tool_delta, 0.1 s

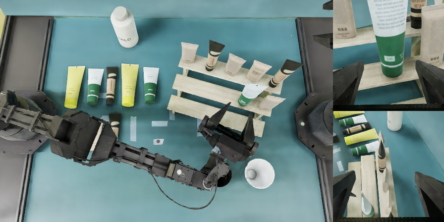R 257 374 258, -79 50 35, 41 0 91, 62. L 176 652 180, 49 5 87, 87 4 -49, 56. Camera 778, -3 96 27, 100 3 0

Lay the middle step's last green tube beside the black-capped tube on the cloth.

R500500500500500500500 L523501503500502496501
